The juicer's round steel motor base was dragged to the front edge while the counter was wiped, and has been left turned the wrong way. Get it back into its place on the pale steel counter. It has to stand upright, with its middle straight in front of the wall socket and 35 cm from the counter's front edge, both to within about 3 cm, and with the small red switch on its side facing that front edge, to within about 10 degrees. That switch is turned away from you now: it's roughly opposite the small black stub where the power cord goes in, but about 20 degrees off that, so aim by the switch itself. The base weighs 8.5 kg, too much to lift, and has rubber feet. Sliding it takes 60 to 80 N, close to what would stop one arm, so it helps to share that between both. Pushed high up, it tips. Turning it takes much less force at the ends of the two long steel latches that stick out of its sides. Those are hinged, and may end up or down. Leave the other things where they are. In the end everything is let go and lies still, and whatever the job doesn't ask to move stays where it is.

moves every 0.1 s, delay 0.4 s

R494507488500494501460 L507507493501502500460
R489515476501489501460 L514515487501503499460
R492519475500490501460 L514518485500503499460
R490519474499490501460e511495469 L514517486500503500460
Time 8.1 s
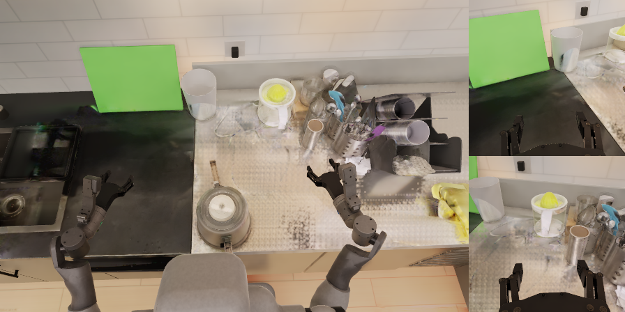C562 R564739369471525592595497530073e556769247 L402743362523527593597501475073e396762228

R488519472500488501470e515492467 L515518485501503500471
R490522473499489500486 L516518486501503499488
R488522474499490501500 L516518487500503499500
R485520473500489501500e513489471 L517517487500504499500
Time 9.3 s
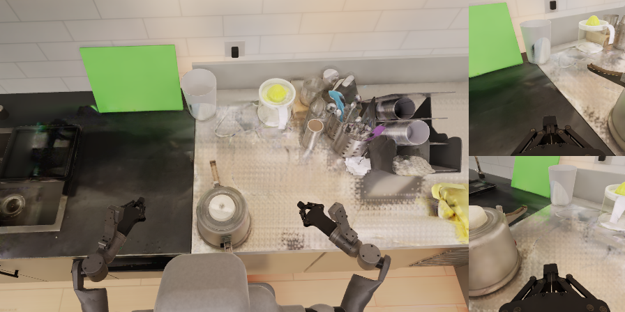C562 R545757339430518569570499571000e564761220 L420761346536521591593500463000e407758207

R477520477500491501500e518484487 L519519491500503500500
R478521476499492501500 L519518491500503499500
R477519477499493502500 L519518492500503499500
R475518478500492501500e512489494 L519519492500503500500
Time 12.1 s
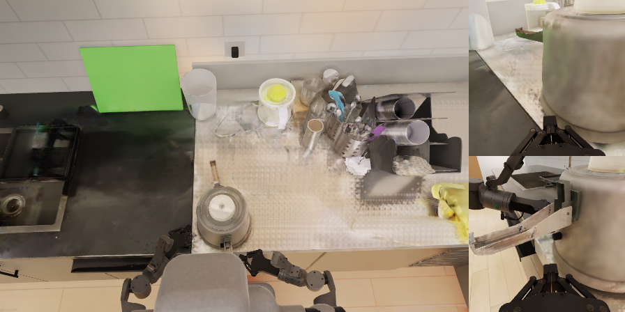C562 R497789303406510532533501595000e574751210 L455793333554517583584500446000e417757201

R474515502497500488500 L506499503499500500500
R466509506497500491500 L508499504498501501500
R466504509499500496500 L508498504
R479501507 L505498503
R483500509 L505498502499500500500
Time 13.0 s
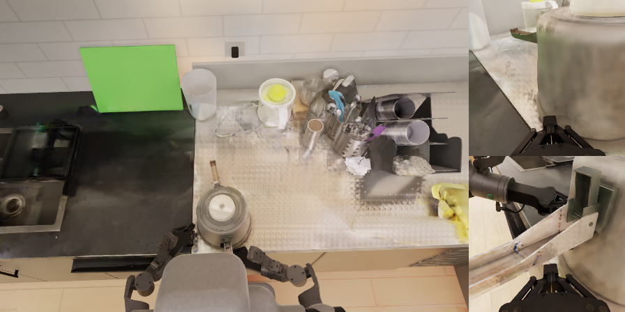C562 R483795307408524532533500595000e569756214 L459793334554520582584500445000e418758202

R498500506 L505498502
R500498508 L506498500
R502496511501502500500 L507497499501501499500
R503495513502503500500 L509496498e495500501
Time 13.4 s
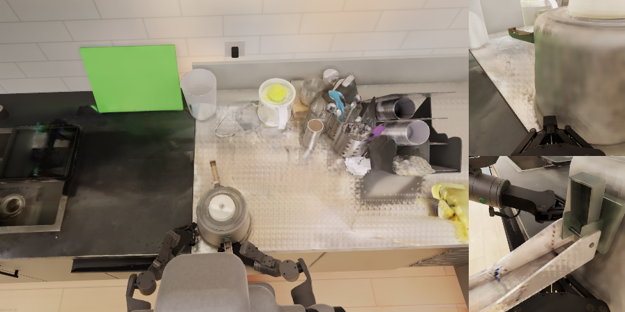C562 R478795310408524531532500595000e567759217 L460793335554521582584499445000e419758202

R503494516503504500500 L511496498500503498500e494500501
R504494517503504500500 L512495497500504498500
R504493519503505500500 L514494497501504498500
R505491521504506501500 L516494497501504498500
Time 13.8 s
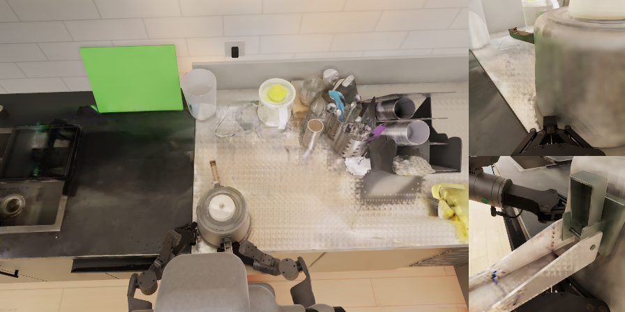C562 R478796310408524530531501595000e566759218 L460793336552521583584500446000e419758202

R505491523504506501500 L516493497501504498500
R500500500500500500500 L500500500500500500500
hold
R501499501 L501499499
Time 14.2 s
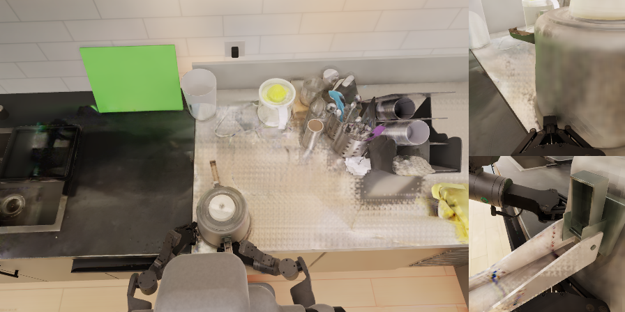C562 R478796310408525530531501595000e566759218 L460793336553521582584500446000e418758203

hold
hold
R501498504501501500500 L503498499
R502497506 L505498499500502499500
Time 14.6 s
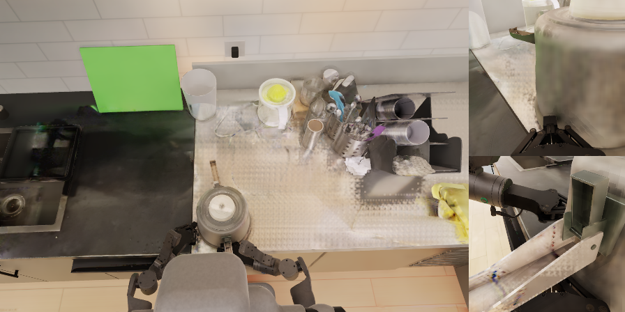C562 R478796310408524530531500595000e567759218 L460793336553521582584500446000e418758203

R502497506 L505498499
R502496509502502500500 L507497498
R503495511502503500500 L508496498501502499500
R503495512502503500500 L510496498501502498500
R504494514503504501500 L511496498501503498500
R504494514503504501500 L510496498501503498500
R504494513502504500500 L510496498501503498500
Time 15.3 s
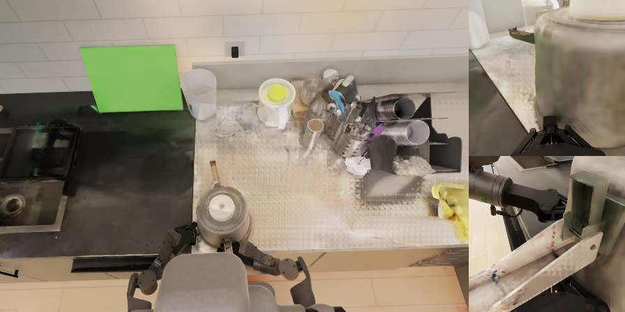C562 R478796310408525530531500595000e567759218 L460793336553521582584500446000e418758203

R504494513502503500500 L510496498
R504494513502503501500 L510496498
R504494513503503501500 L510496498
R504495513503503500500 L510496498
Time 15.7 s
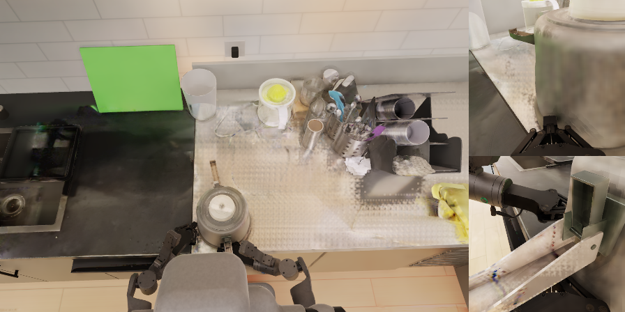C562 R478796310408525530531500595000e566759218 L461793336553520582584499446000e418758203

R504495513502503500500 L510496498
R504495513502503500500 L510496498
R505494516503504500500 L512495499501503498500
R505493518503504501500 L514494499501504498500
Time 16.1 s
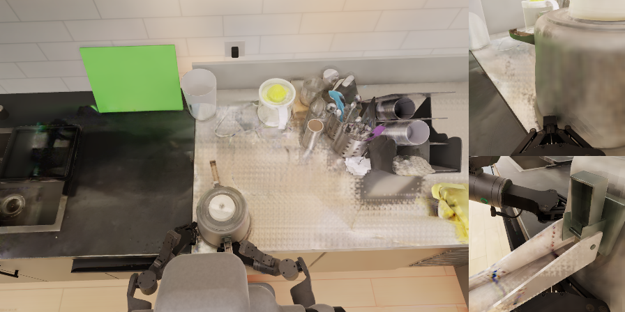C562 R478796310408524530531500595000e566759218 L460793336553520582584499446000e418758203

R505492519503504501500 L515493498501504498500
R506492521503505500500 L516492497501504498500
R506491523504506500500 L518492497501504497500
R507490524504506500500 L519491497502505497500
R507489526504506501500 L520490497502505497500
R508489528505507501500 L521490496502505497500
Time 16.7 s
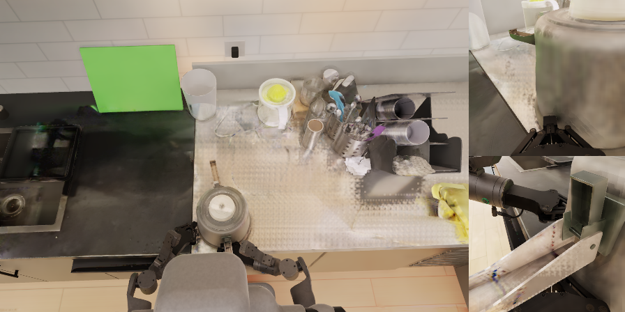C562 R478796310408524530531501595000e566759218 L460793336553520582584500446000e418758203

R509489529505507501500 L522490498502505496500
R510489531505507501500 L523490500502505496500
R511489533504506500500 L525490502501505497500
R513489535504506500500 L527490503501505497500
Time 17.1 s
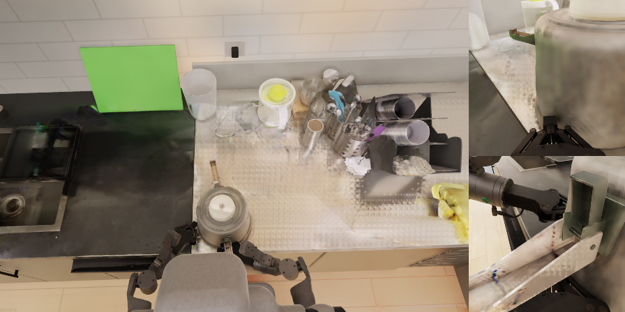C562 R478796310408524530531500595000e566759218 L460793336553520582584500446000e418759203

R514489536505507500500 L528490502502505496500
R515489537505507500500 L529490502502506496500
R516489537505507500500 L530490502501506496500
R516489538505507500500 L530490502501506496500
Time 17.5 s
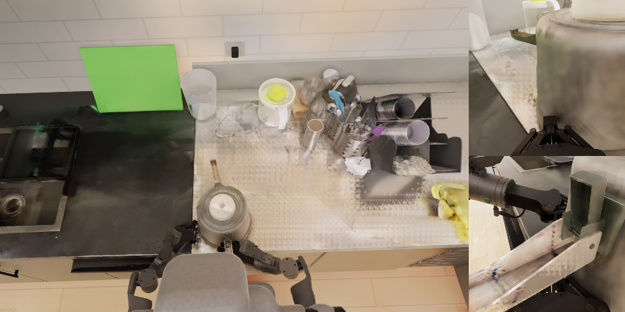C562 R479795311407524529530501595000e566760219 L461792338553520583584500446000e418760205

R515489537505507500500 L530490501501505496500
R515489536505507500500 L531491501501506496500
R515489537505507500500 L531491500502506496500e497504508
R516489537505507500500 L532491500502506496500e496504508
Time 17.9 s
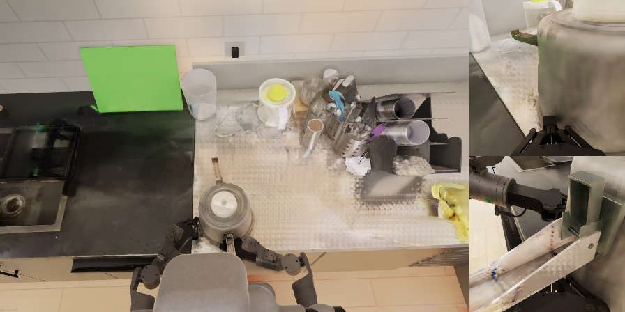C562 R481795314407524529530501595000e567761222 L462792341552520583585500447000e419761207

R516489536505506500500 L532491500501507497500
R515489536505506500500 L532491500501507497500
R515489536505507500500 L532492499501506496500
R515489537505507500500 L533492499501506496500
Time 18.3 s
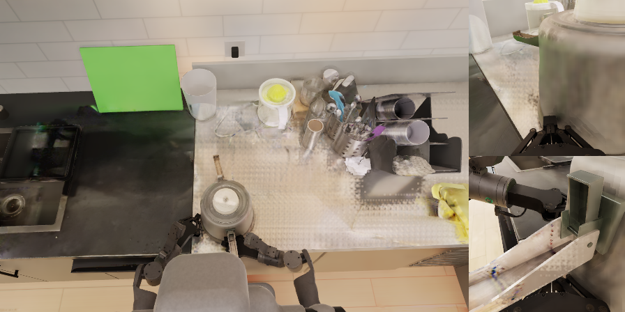C562 R482795317407524529530501595000e567761224 L464792344551519584585500448000e419763209

R516489537505507500500 L534491499501507496500
R516489538505507500500 L534491499501507496500
R516489538505507500500 L535491499501507496500
R516489537505507500500 L535492499500507496500e498504509
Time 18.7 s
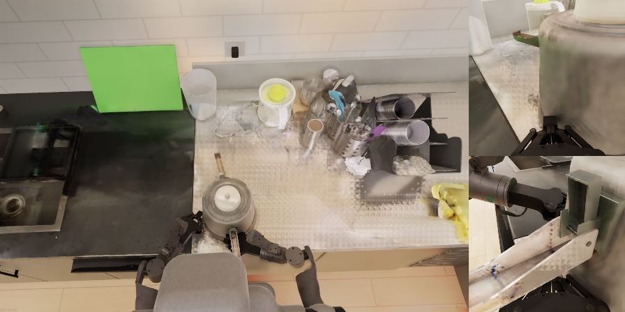C562 R484795319407523528529501596000e568762226 L465792346551519584586501448000e419764212

R515489537504507500500 L535492499500507496500e497504510
R515489536504507500500 L535492498501507496500
R515489536505507500500 L536492498501507496500
R515488537505507500500 L536492498501507496500
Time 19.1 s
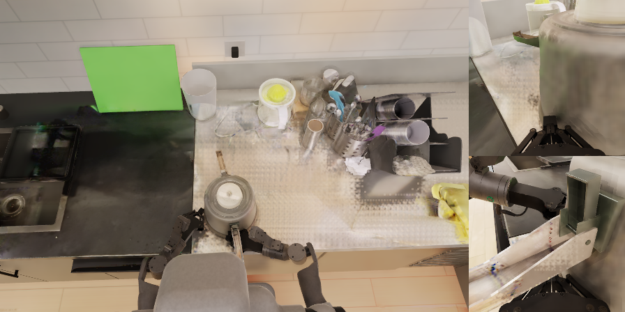C562 R486795322407523528529500596000e569763229 L467792350550520584586500449000e420765215

R516488537505507500500 L537492498501507495500
R516488537505507500500 L537492497500507495500
R515488537505507500500 L537492497500508496500e497503510
R515488537504507500500 L537492497501508496500e496503510
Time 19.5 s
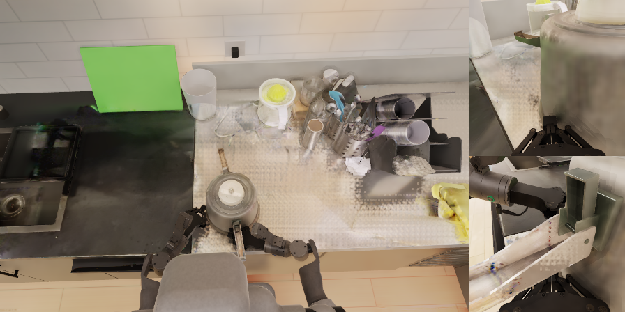C562 R488796325407523527528501596000e569763231 L468792353550519585586501449000e420767218

R516488537504507500500 L538492497501508496500
R516487537505507500500 L538492496500508496500
R516487537505507500500 L539492497500508496500
R515487537505507500500 L539492497501508496500
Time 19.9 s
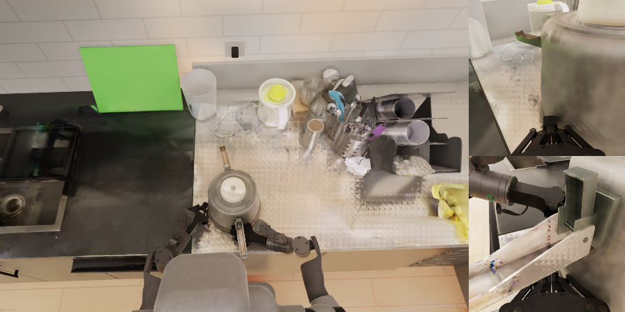C562 R490796327407524527528501596000e570763234 L470792355549519585586500450000e420768221

R514487536505507501500 L539492496501507496500
R514487536505507501500 L539492496500507496500e499502509
R515487536505507500500 L539492496500508495500e497502511
R515487536505507500500 L540492495501509496500
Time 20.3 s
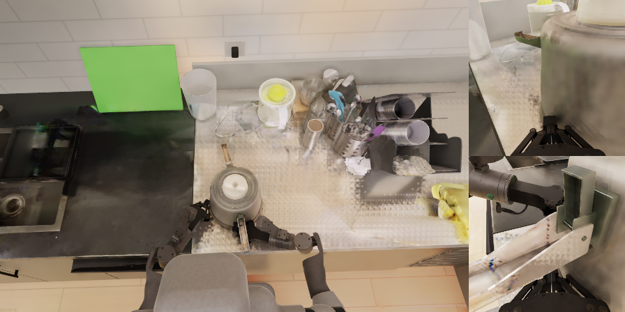C562 R492796330407524527528501596000e570764236 L472792358549519585586501450000e420769223

R514487535505506500500 L540492495501509496500
R513486535504506501500 L540492495500508496500
R514486535504507501500 L540492496500508496500
R514486535505507501500e507498515 L541492496501508496500
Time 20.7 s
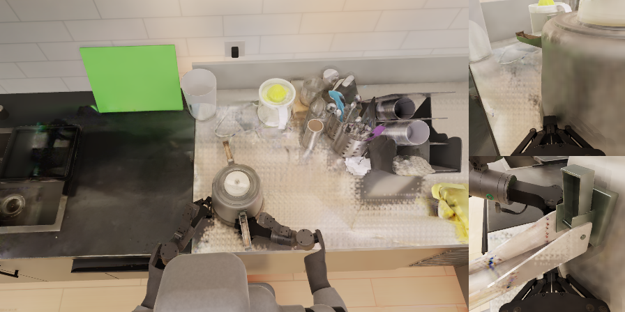C562 R494796333407524526527500596000e571764239 L473791361548519585587500451000e420769227

R514486535505507500500e508497516 L541492495501508496500e500502511
R513486534505506500500 L541492495500508496500e498502511
R512485537505506500500e504499518 L545491496500509495500e497502513
R514486540505507500500e507498519 L550491497500510495500e498503516
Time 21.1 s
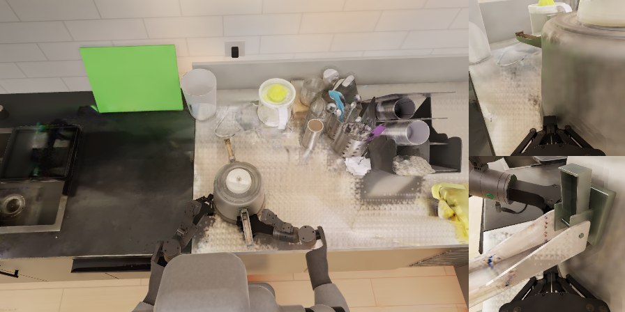C562 R496796336406524526527501596000e572764242 L475791363548519586587501451000e420770228

R512489532504506500500e505498515 L545493498500509496500e497503516
R500500500500500500500 L500500500500500500500
R500500500500500500500 L500500500500500500500
R498500491 L522496499500503498500
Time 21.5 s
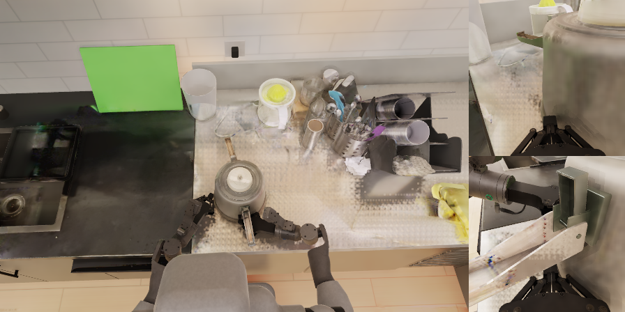C562 R497795337406523525526501596000e573763243 L474791364547519586588500452000e421770229

R497504487 L514496500
R500501498 L507498499
L508498498e496500502
L508498498
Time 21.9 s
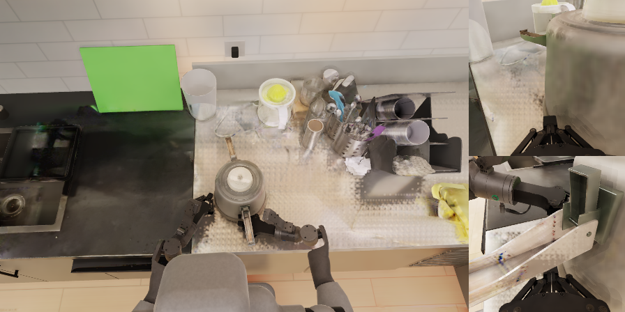C562 R495797332405523523524503597000e573763242 L475792364547519586588499452000e420770229

L508498498
L508498498
L508498498
R494500502500505499500 L501501496499500501500
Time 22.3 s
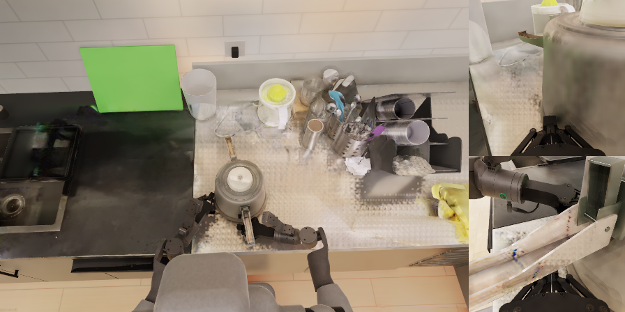C562 R495797332405523522524503597000e573763240 L475792364546519587588499453000e421770230

R487500505501511499500 L495505494498499502500
R484498507501512500500 L495507490498498502500
R486498507500510500500 L496507489498498502500
R489497506500508500500 L498506489
R494496505501505500500 L502502493
